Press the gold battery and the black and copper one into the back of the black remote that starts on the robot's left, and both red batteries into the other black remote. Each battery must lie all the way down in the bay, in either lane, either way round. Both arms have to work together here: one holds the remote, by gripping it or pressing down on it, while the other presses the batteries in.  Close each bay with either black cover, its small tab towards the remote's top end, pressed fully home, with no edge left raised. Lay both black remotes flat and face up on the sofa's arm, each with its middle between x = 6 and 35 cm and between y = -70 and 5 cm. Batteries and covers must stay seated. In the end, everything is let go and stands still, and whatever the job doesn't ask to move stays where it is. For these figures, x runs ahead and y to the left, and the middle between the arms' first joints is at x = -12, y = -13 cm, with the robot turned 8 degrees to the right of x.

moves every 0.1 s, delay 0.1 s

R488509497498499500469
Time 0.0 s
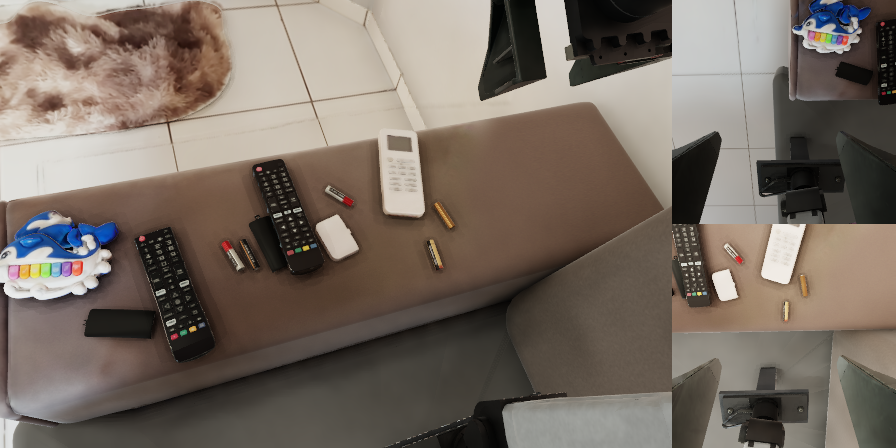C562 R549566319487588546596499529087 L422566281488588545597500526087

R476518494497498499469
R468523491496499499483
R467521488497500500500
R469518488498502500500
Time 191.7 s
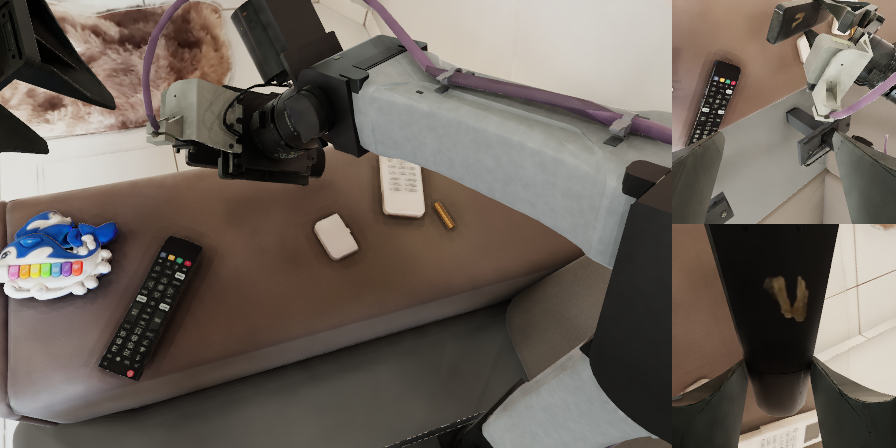C562 R499621333459585533495461592045 L458582315554573541577437512081

R510472494514494521490 L528503507485500484500
R510472493514494521490 L534501508484500482500
R509472493514494521490 L535497507484500481500
R509472492514494521490 L535494507484499480500
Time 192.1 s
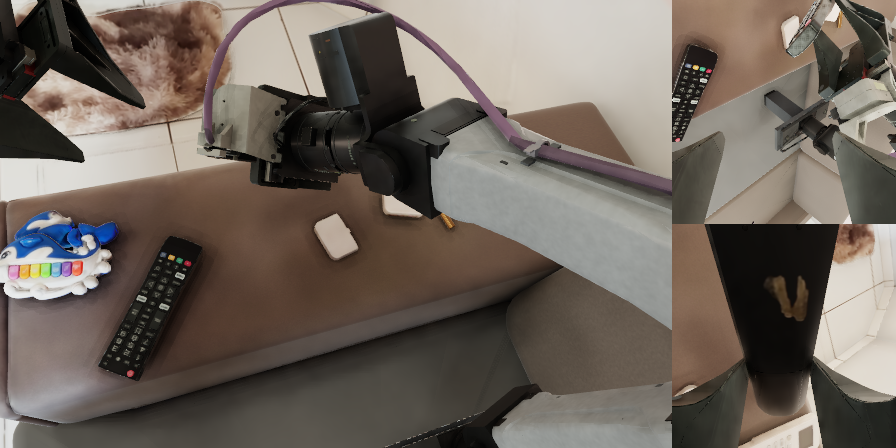C562 R503616332442568544503447585045 L464585317562573530569432523081

R508473491513493521490 L535493508484499480500
R508474491513493521490 L535493508484499479500
R508474490513493521490 L535493508484499479500
R509475488512493521490 L534493507484499479500
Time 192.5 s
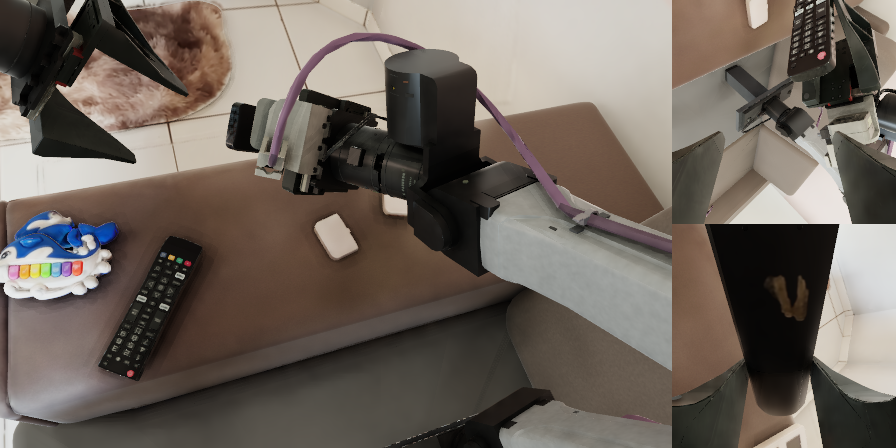C562 R507610332426543552515435574045 L474587320575564517555426538081

R509476488512494521490 L534493507484499479500
R509477487511494521490 L534492508484499478500
R505485488506494514490 L536492508483499478500
R502492489501495508490 L537493508482499478500
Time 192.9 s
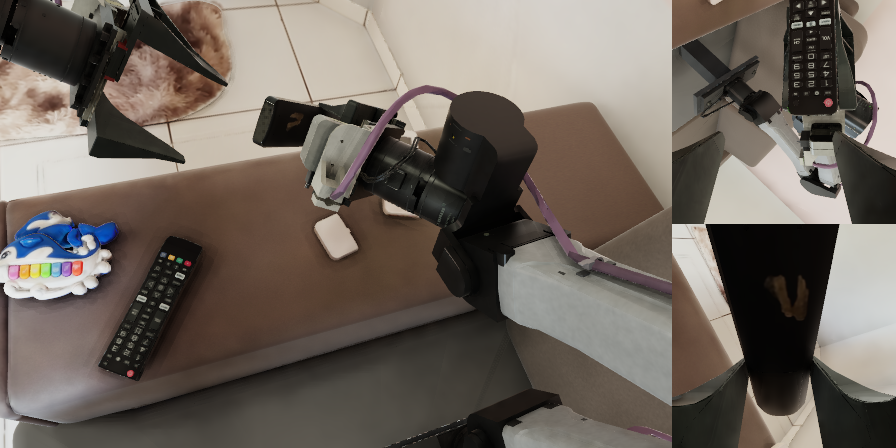C562 R510604331418517555528428564045 L483588323585552508541424551081

R499492493500496504490 L538495506486499483500
R500491496501498503490 L535496504490499487500
R502491498502499502490 L530496500491499490500
R502490499502499502490 L521496496491499493500
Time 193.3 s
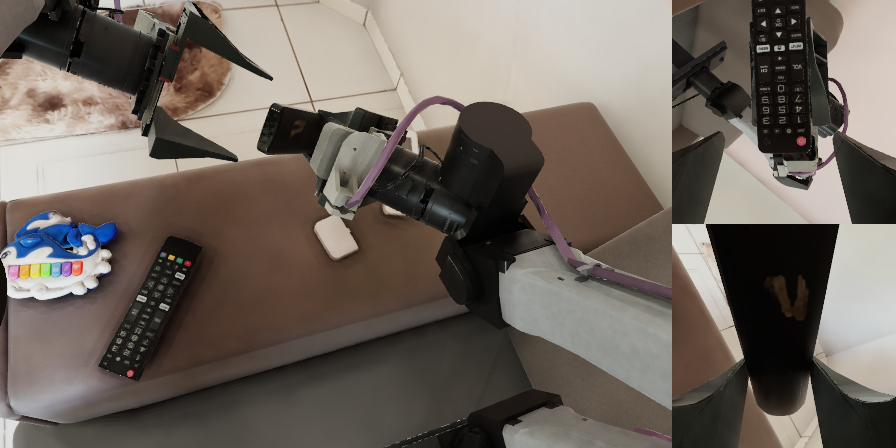C562 R509604329416515552528430566045 L494591326591541503531425558081

R502491499502500502490 L517493496493498494500
R501493499 L515492495496499495500
R500496499 L514488493496499496500
R500499500 L514483492499500496500
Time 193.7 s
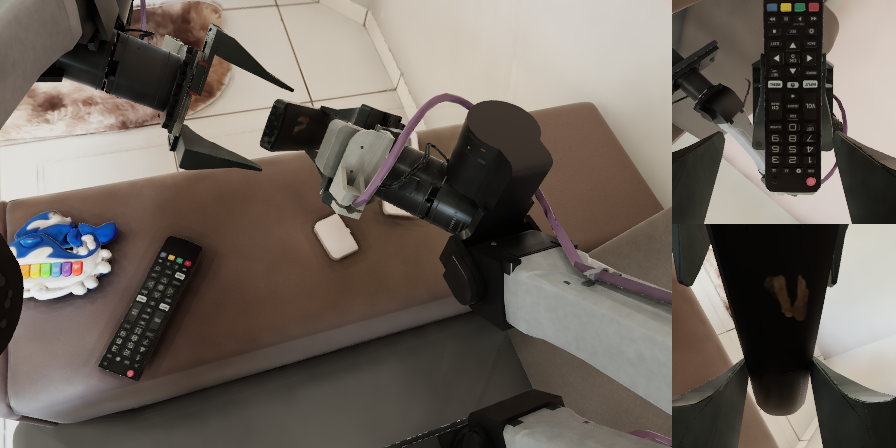C562 R510602329415513552529430565045 L499596327592538502529428563081

L513481492500500496500
L512481492500500497500
L512483491500500497500
L510483492500501497500
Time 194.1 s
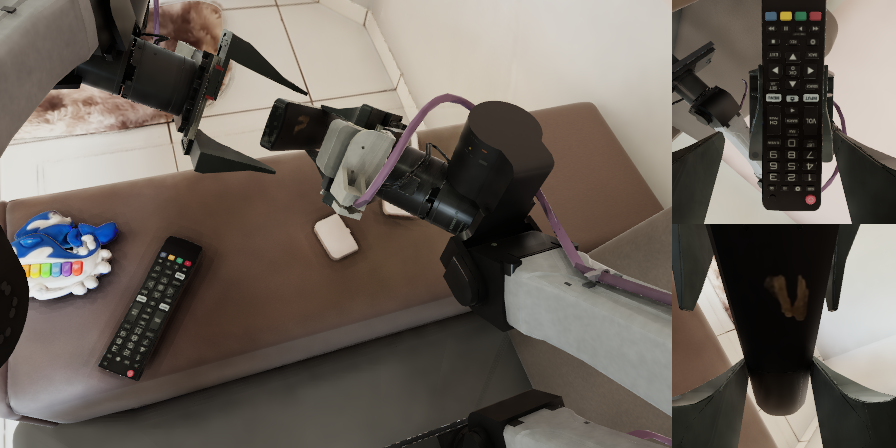C562 R510602329415512552530430565045 L502596327592538502528428564081

L507483491500501497500
L505483492501501497500
L503483493501500497500
L503483493501501497500
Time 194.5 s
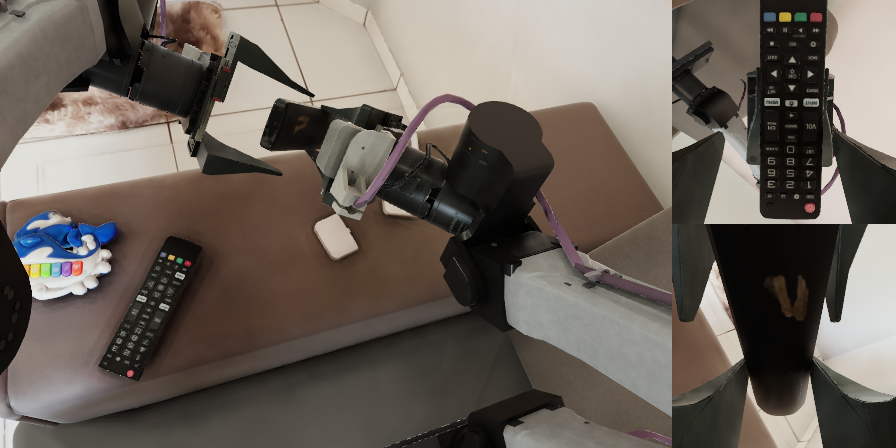C562 R510602329415512552530430565045 L504596327593538502528429565081

L503482492501501497500
L503481492501501497500
L503483493502501497500
L503488495
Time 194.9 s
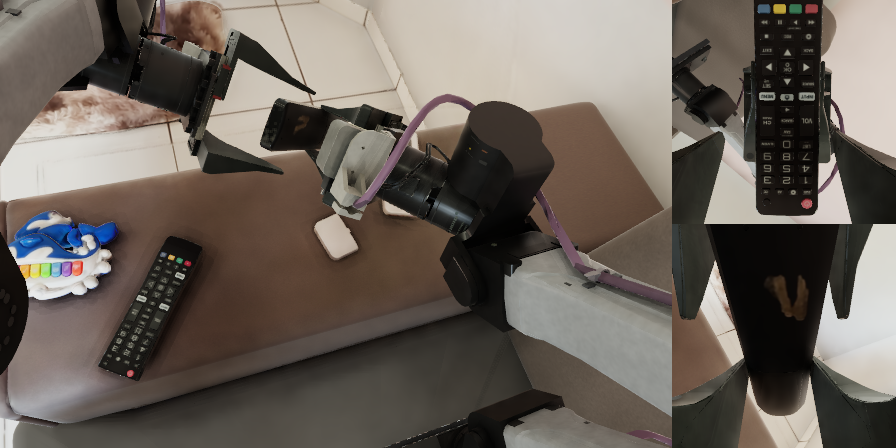C562 R510602329415512552530430565045 L504594326593537502527428564081

L501496497
L500502499
L500504500
L500503501
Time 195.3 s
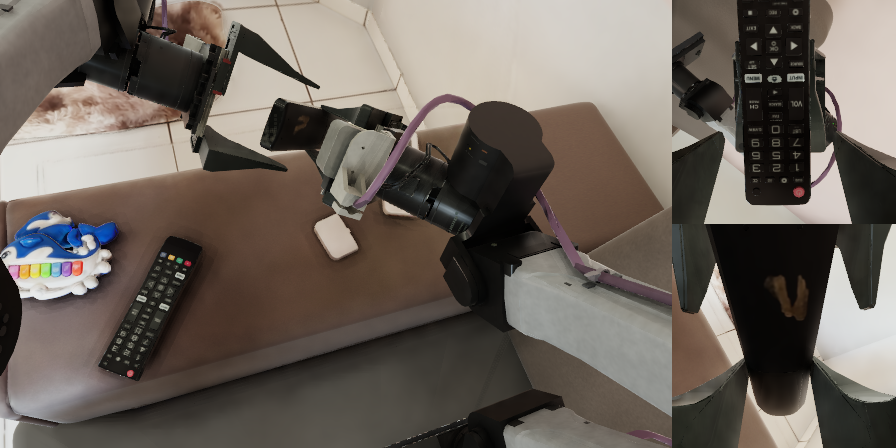C562 R510602329415512552530430565045 L505591325594535502526427563081

L500502501
L500502501
L500502501
L500502501
L500502501
L500502501
L500502501
L500502501
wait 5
L497501501499499501500
L494500502
L492500502498498501500
L493500503
L495500503
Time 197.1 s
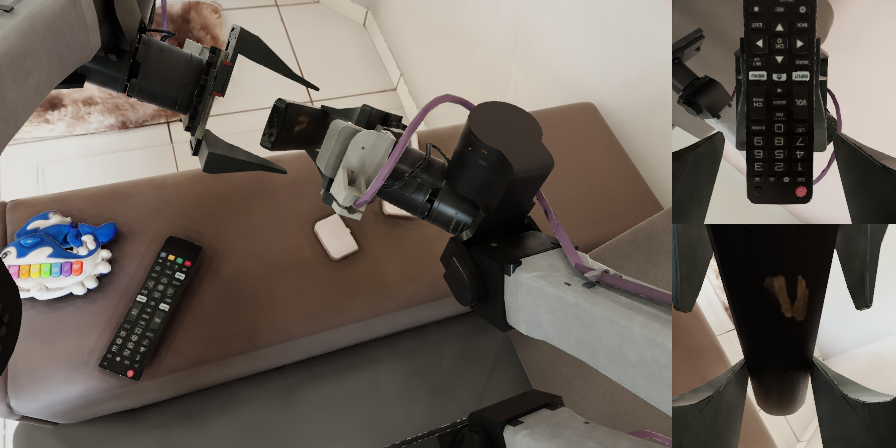C562 R510602329415512552530430565045 L505592324594535501526429565081

L495500503
L495500503
L495500503
L495500503
L495500503
L496500503
L498500502
hold
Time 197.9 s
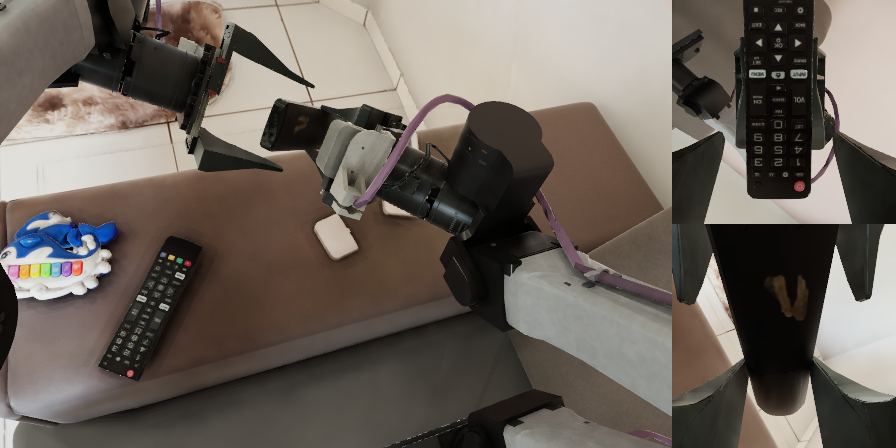C562 R510602329415512552530430565045 L503591325594535502526428565081

hold
hold
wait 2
L500501501500500500460
L500501500500500500460
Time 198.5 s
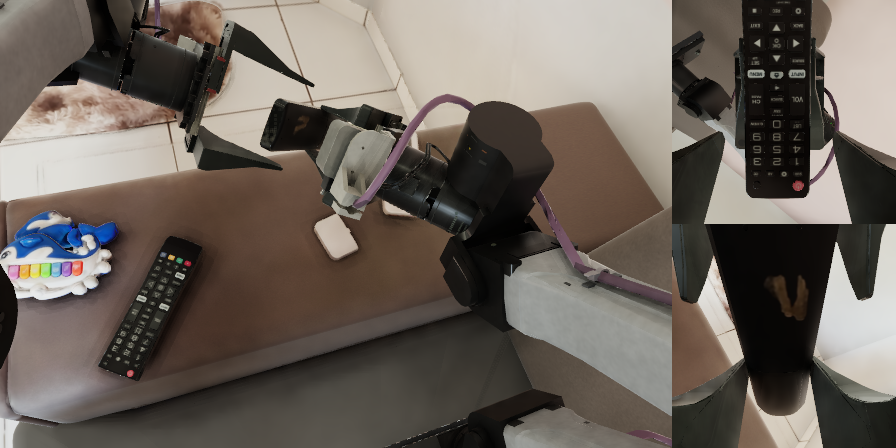C562 R510602329415512552530430565045 L503591325593536502526428565081

L500501500500500500466
L500501500500500500484
L500501500500500500484
L500501500500500500484
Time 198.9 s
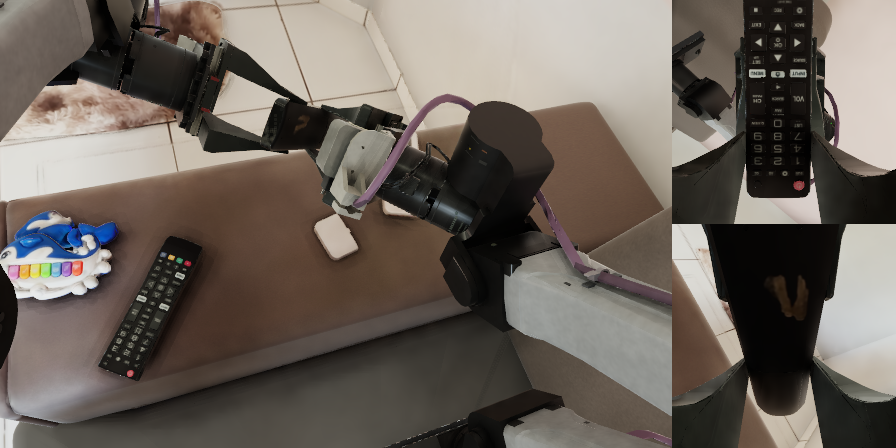C562 R510602329416512552530430565045 L503591325593536502526428565046

R500500500500499500524
R500500500500499500524
R500500500500500500518
hold
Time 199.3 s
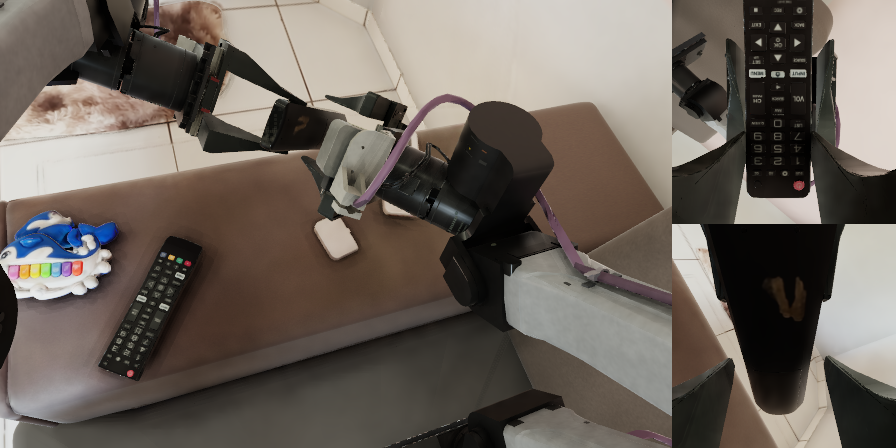C562 R510602329416512552530430565067 L503592325593537502527429565046

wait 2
R513498492
R526496485
R528494481
R523491484497503501500 L501505497505502505490
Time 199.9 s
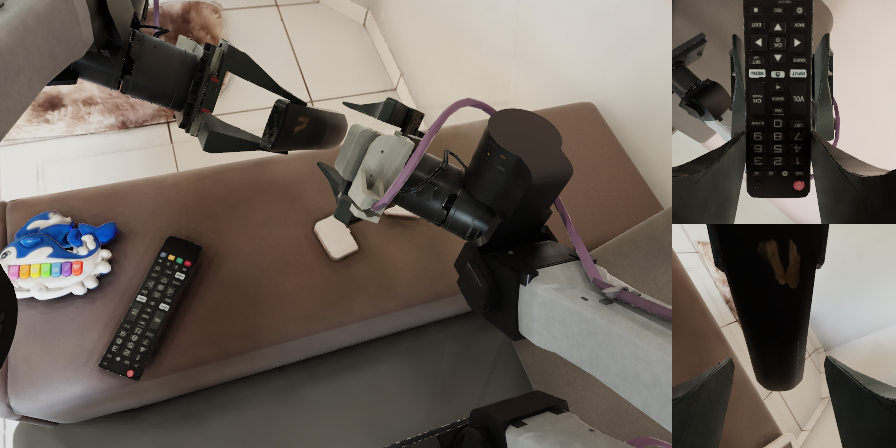C562 R516602328417513555532431565067 L503592325593537502527429565046

R520495487491508502500 L501510495511504510490
R518495492489513504500 L500514493516505515490
R517493499488517505500 L499516492519505518490
R518496503485520505500 L499514490520505520490
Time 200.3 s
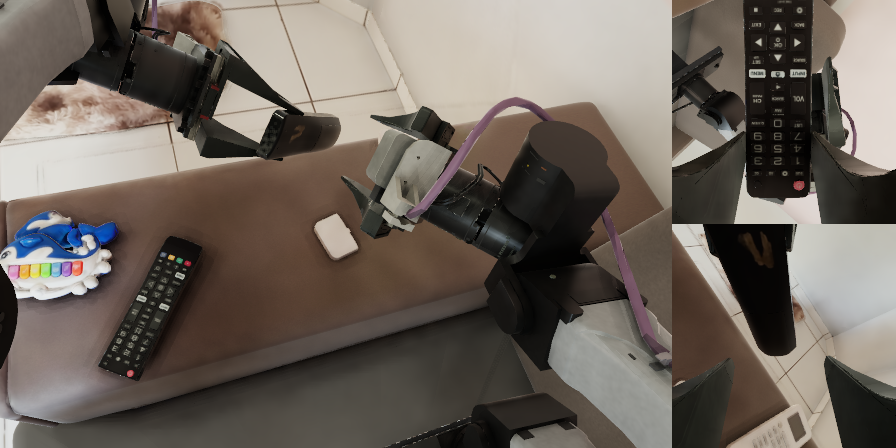C562 R522601323421518559537437569067 L502596325590544503534426558046

R519493506485521505500 L499507488522505521490
R518484508488522506500 L499500488524506521490
R516479509490521506500 L498500489524506521490
R517480508489522506500 L497503490523505521490
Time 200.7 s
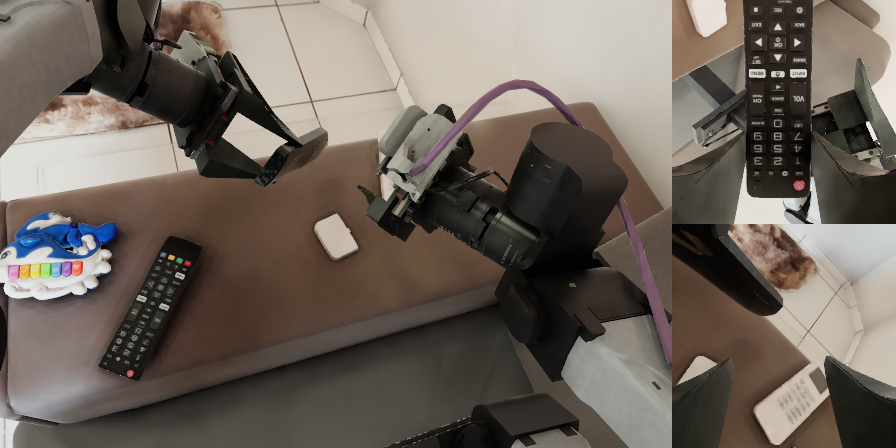C562 R527604322433528568551451571067 L502602323582557507548425546046

R517481508488522506500 L496506490522505522490
R517480507489522506500 L495506490521504522490
R517479507490522506500 L494505491522504522490
R517481507489522506500 L493504492522504522490
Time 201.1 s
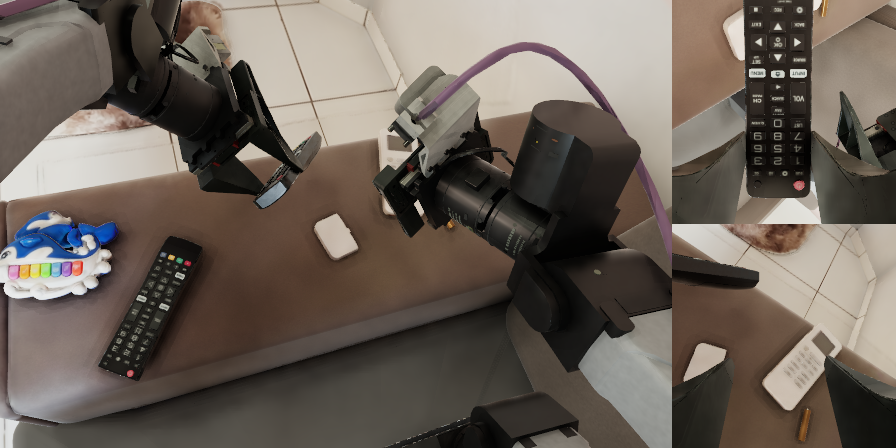C562 R533603322449540576568466565067 L502607320569570516566429526046

R517482507489522506500 L493504492522504522490
R517484507489522506500 L492504493523504522490
R518484507489523506500 L491505493522503522490
R518484506489523506500 L490504494522503523490
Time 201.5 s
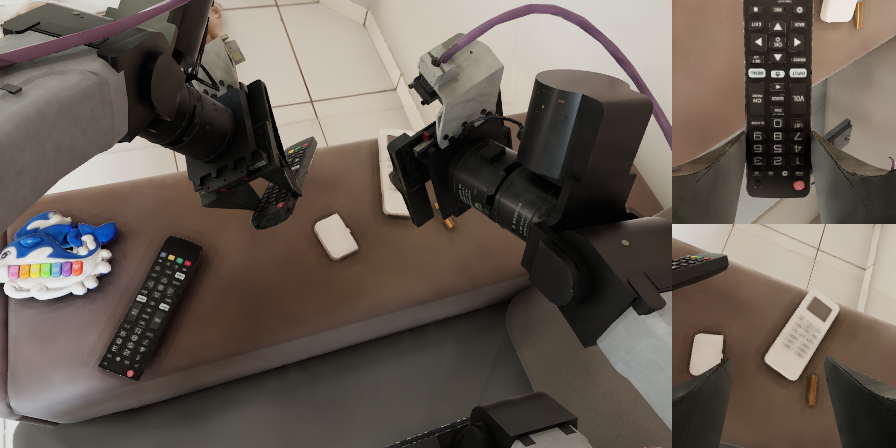C562 R538602322463552577581478554067 L502612317557578527579439508046

R518484506489522506500 L490504495522503523490
R518484507489522506500 L489504496523502523490
R518484507490522505500 L488503496523502523490
R519484507490523505500 L486502496522501523490
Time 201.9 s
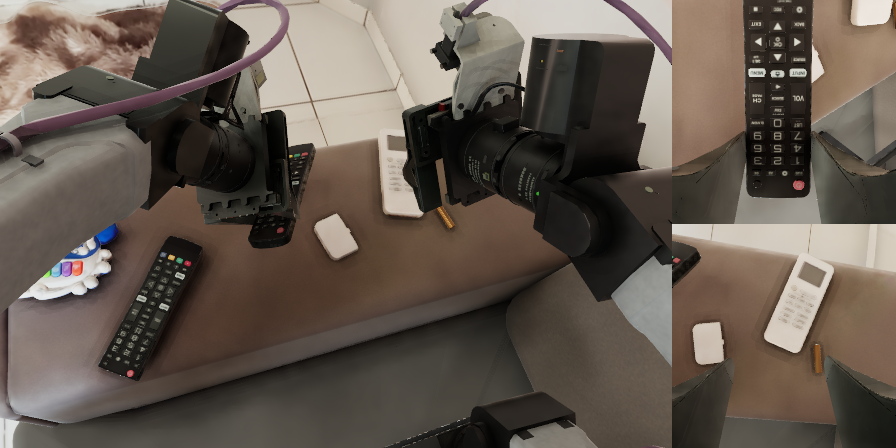C562 R542601322477564573591489539067 L502617314544581539589455493046

R519484506490523505500 L486501497522501523490
R519485507490523505500 L485502498523501523490
R519485507490523505500 L485502497523501523490
R513486507495517504500 L485510497521500522490
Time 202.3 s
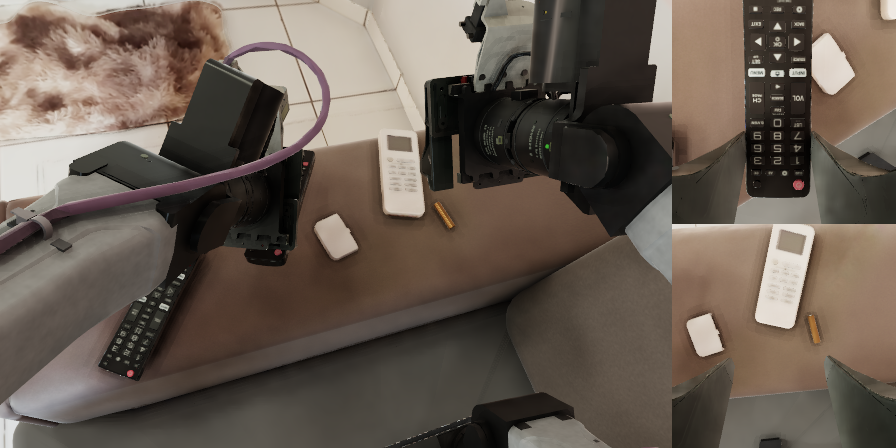C562 R547600322490576564598496520067 L502622312532579553595474480046

R508486507500511502500 L485515498519499520490
R504487504502506501500 L485509500514498516490
R504488503502504501500 L485509500509497511490
R503489503502503500500 L489507504508497507490
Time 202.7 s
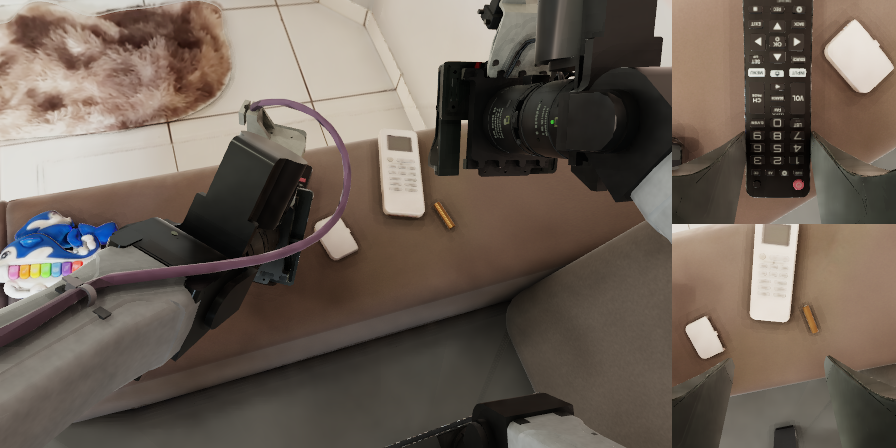C562 R548599323494578562599499511067 L501629310523574563596492474046

R503489504503503500500 L491511502506497506490
R502491503502502500500 L492510500503497506490
R502495502 L493512499502497506490
R501497501 L494510500503497505490
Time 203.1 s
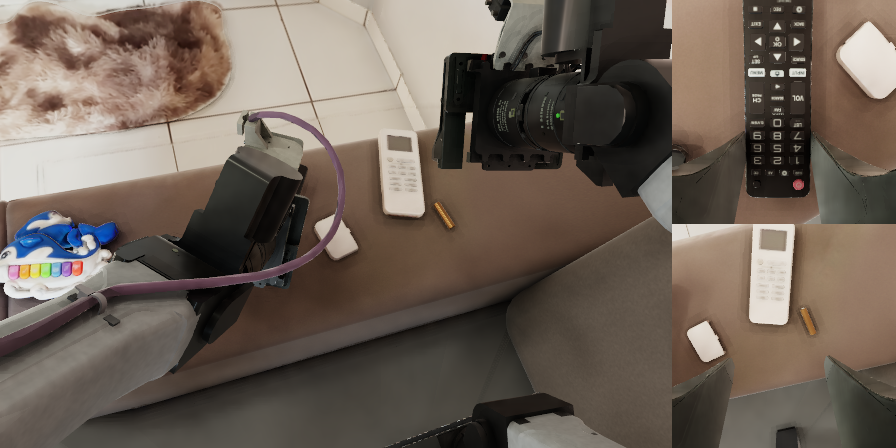C562 R549598324495577563600499509067 L500632310522572566596494474046

L495510500503497505490
L494510499502497505490
L494509500502497504490
L494508500502497504490
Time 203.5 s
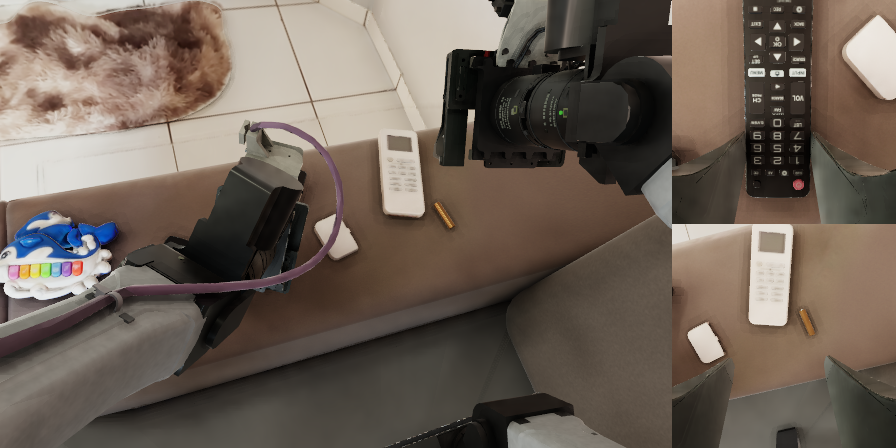C562 R549597324496577564600499508067 L500636311521572566597495474046

L494507500502497504490
L494505500502497504490
L494504499502497504490
L493503498502497504490
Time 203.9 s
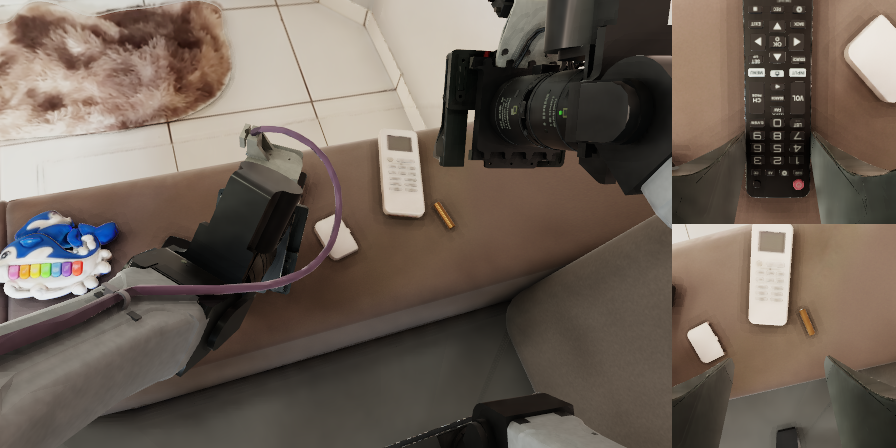C562 R549597324496577563600499508067 L500637311522572566597495474046

L493503498502497505490
L493503498501497505490
L493503498501497505490
L494503498501497504490
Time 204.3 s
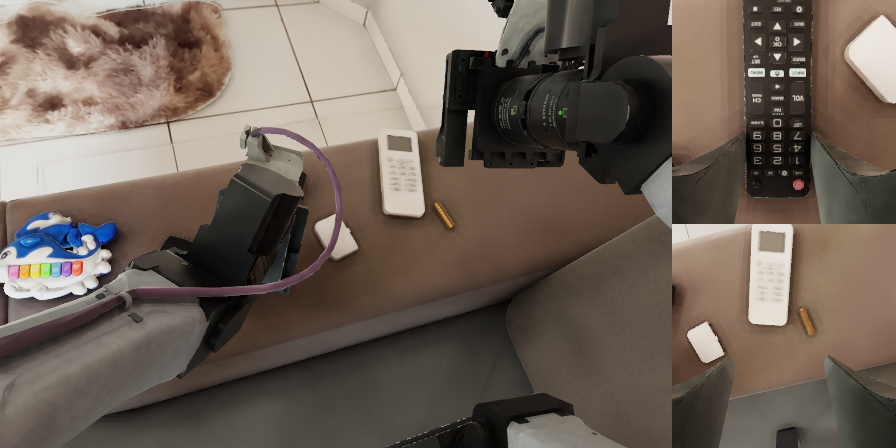C562 R549597324496577563600499508067 L500637311521571567597495475046

L494502499501498503490
L495502499
L495502499
L497501499
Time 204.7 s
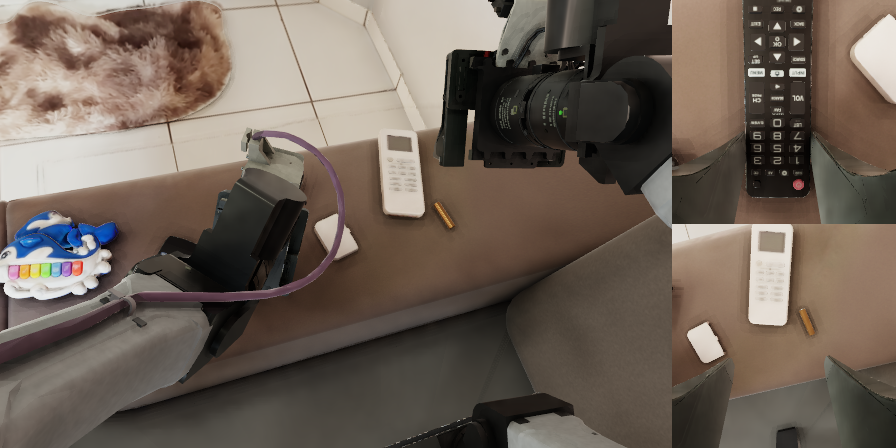C562 R549597324496577563600499508067 L499638311518571568597498476046

L498501499
L498501499
L499501499
L499501498
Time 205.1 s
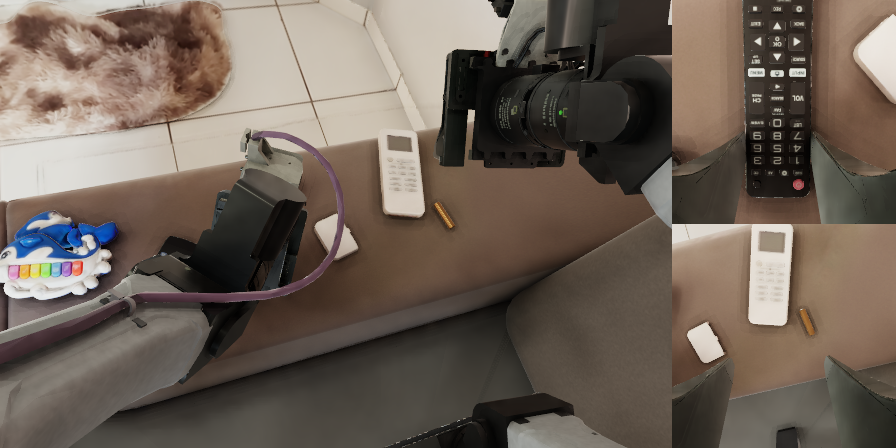C562 R549597324496577563600499508067 L499638311517571568597499476046

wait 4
L500500499500500500518
L500498499500500500518
L501486501503500498514
L504473503506501495500
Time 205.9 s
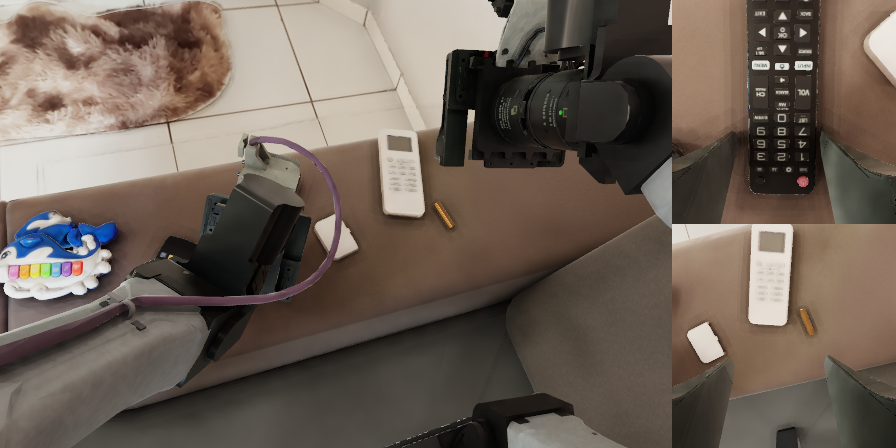C562 R549597324496577563600499508067 L497639310516572568597500477062

L504460503509501493500
L507447506513501491500
L506446507511501492500
L503451505507501494500
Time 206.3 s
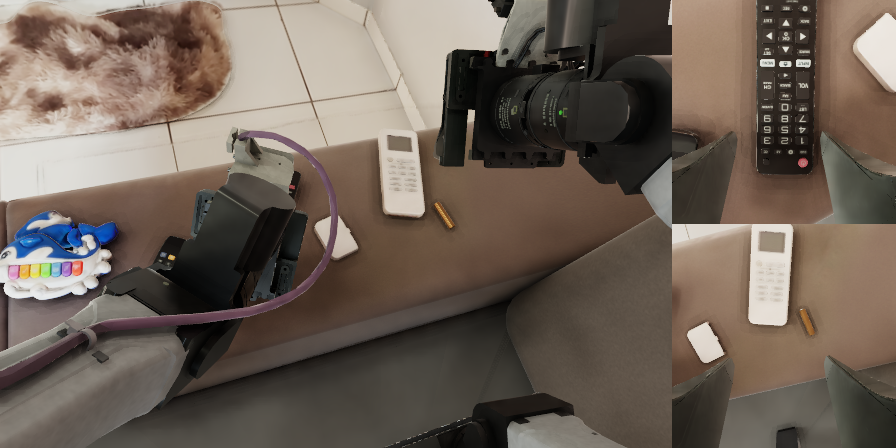C562 R549597324496577563600499508067 L497631308518567572597499477063

L493458498503500496519
L487455496503499496519
L487454499505499495510
L486456497505499494500
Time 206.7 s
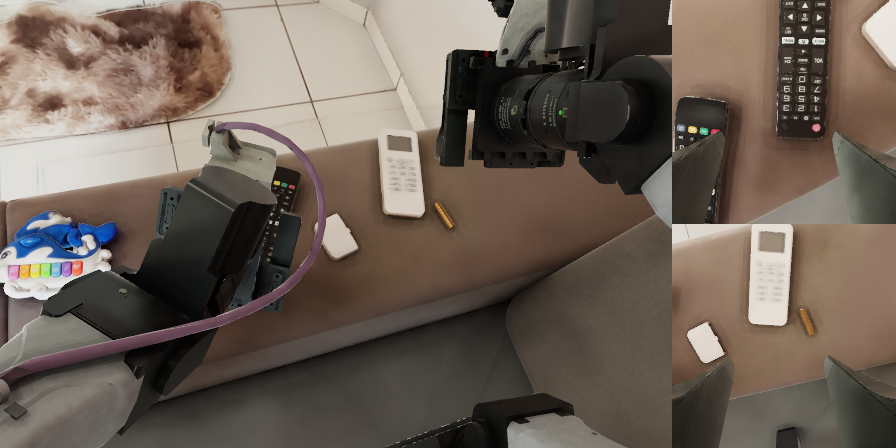C562 R549597324496577563600499508067 L491624303515570570598500479081

L483461492503500495500
L481463490503500496500
L480465488503500496500
L479467486501500496500
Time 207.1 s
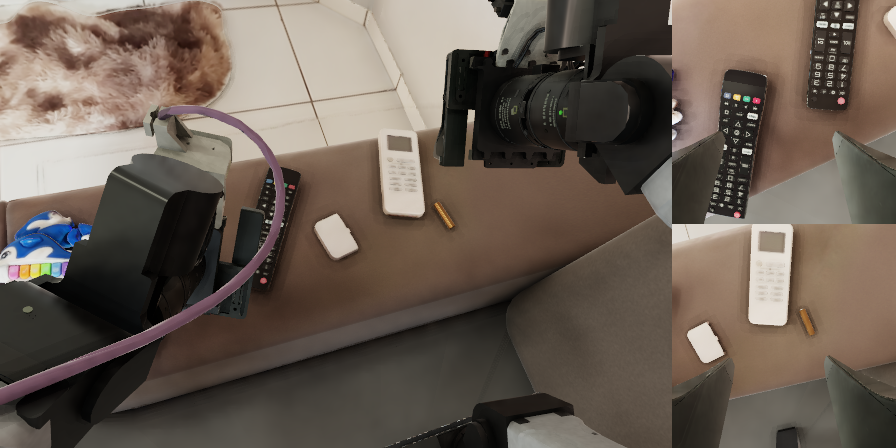C562 R549597324496577563600499508067 L482616298511572569599500483082

L479470486501500496500
L480469486501501496500
L481467487502501496500
L483465490503501496500
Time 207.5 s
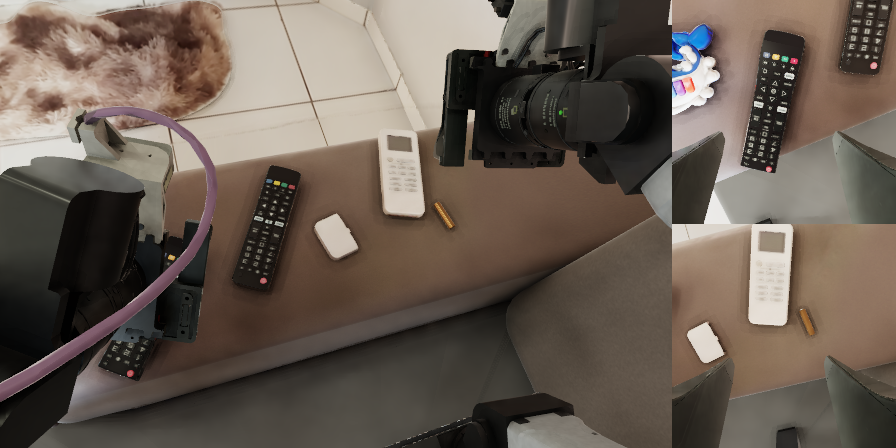C562 R549597324496577563600499508067 L471612289507576564599501488082

L492466499506502495500
L495465503507503495500
L496467503506503496500
L495467503506502496500
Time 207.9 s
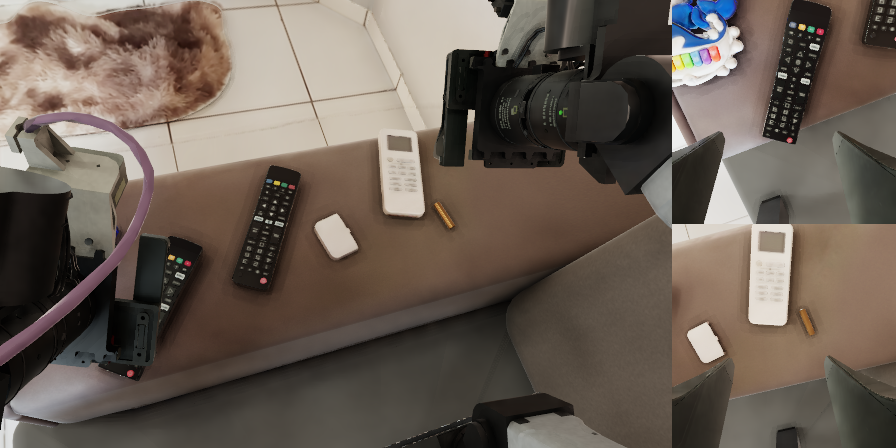C562 R549597324496577563600499508067 L464610283505579561599501489082

L497467505507502496500
L499468506508502496500
L501470506508503495500
L501471506508503495500
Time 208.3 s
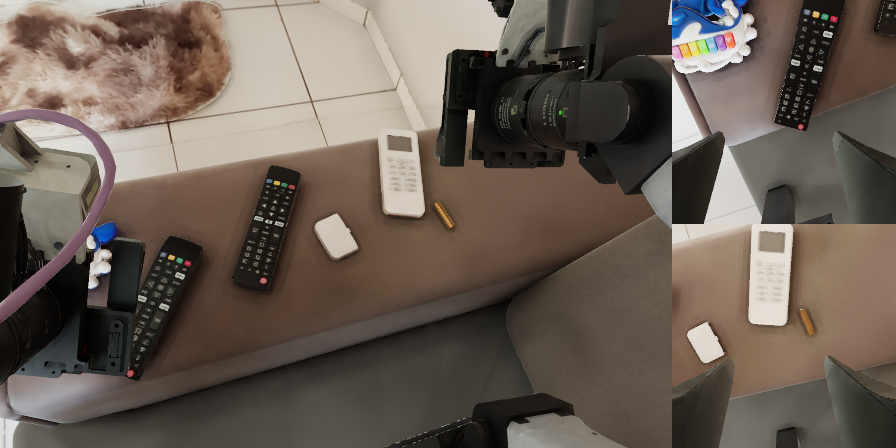C562 R549597324496577563600499508067 L461607281504580560600502490082

L501471507507502496500
L501471507507502496500
L501471508508502496500
L503473509508502496500
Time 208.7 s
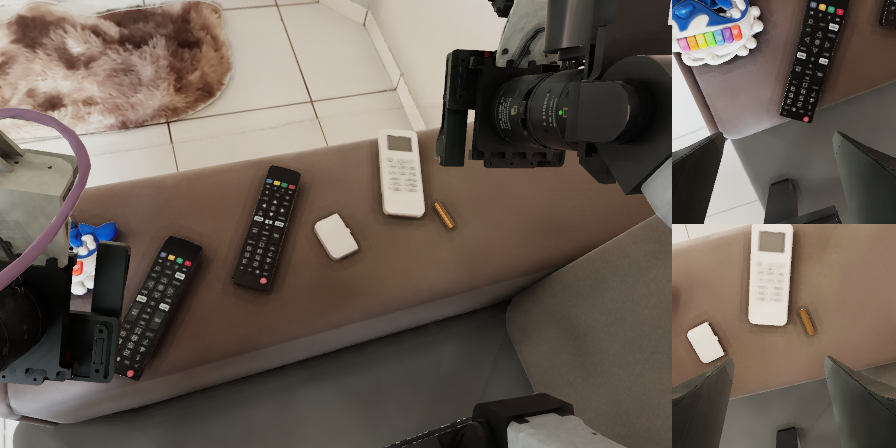C562 R549597324496577563600499508067 L459606279504581559600502491082

L505474510508503496500
L506475511508503496500
L506476511508502496500
L506476511508502495500
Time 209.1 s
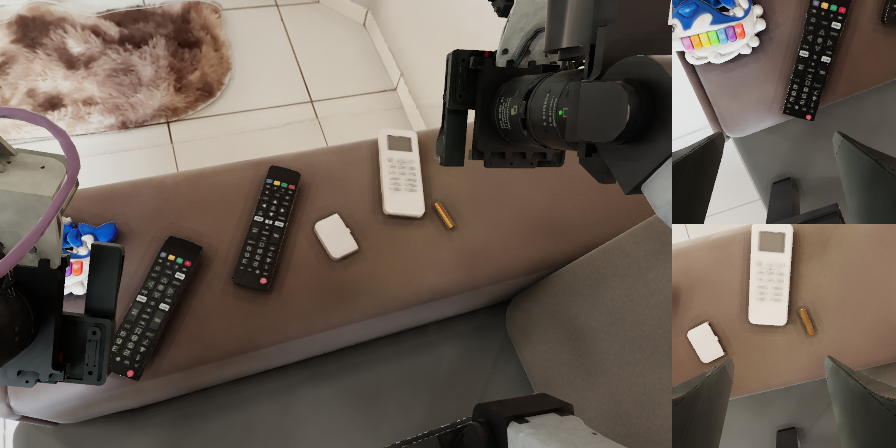C562 R549597324496577563600499508067 L458605279504581559599502490082

L506476511508502495500
L506480509507502496500
L505488505505501498500
L502494503
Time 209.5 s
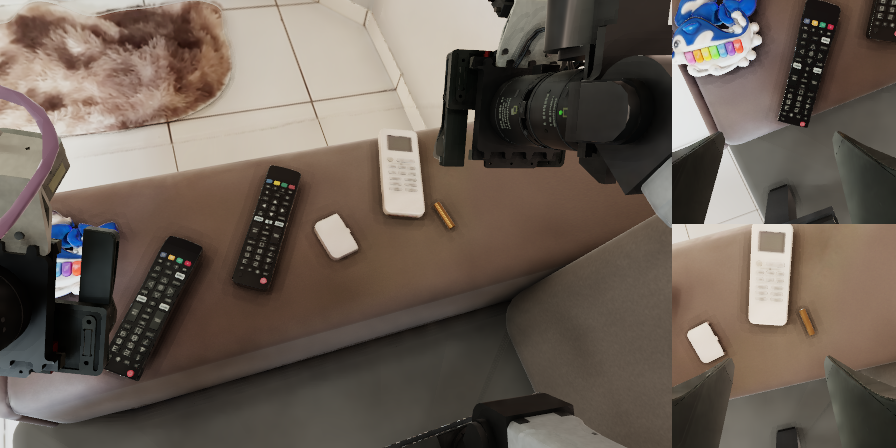C562 R549597324496577563600499508067 L459601281507578562599499489082

L501497502
L501498502
L501499501
hold
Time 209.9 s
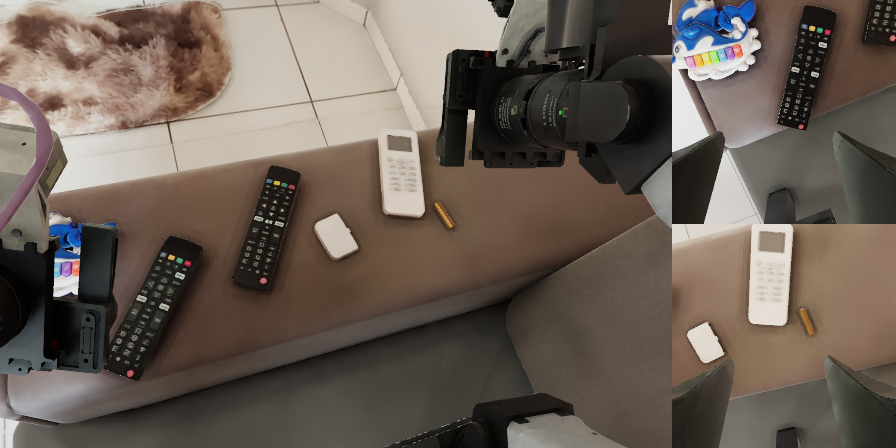C562 R549597324496577563600499508067 L459600281508576564599499489082

hold
hold
hold
hold
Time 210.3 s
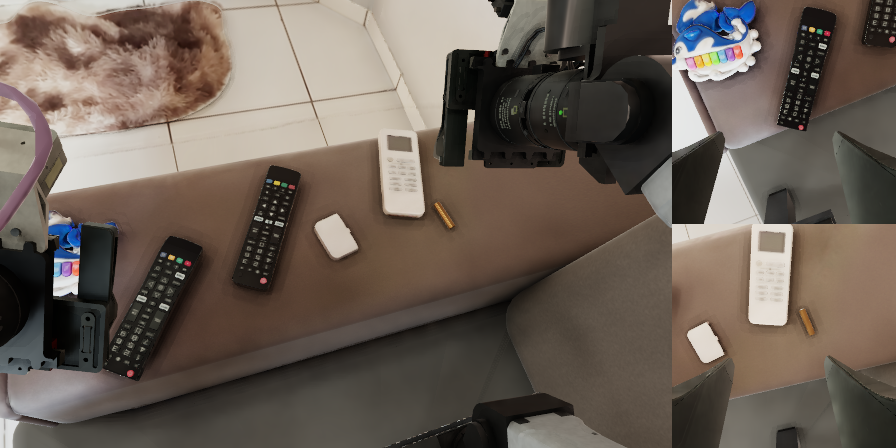C562 R549597324496577563600499508067 L459599281508576564599499489082

hold
hold
hold
hold
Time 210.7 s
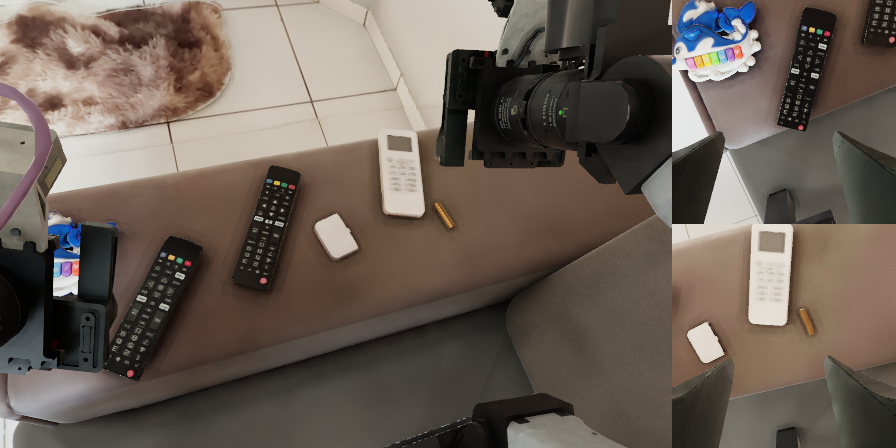C562 R549597324496577563600499508067 L459599281508576564599499489082

hold
hold
hold
hold
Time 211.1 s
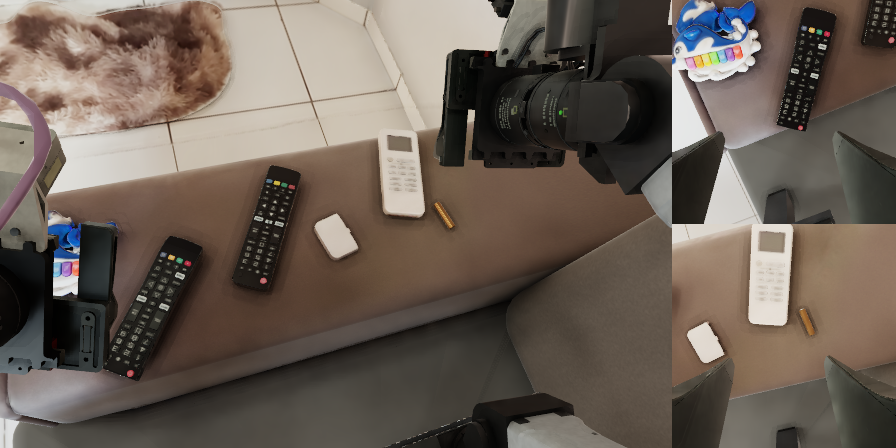C562 R549597324496577563600499508067 L459599281508576564599499489082

done
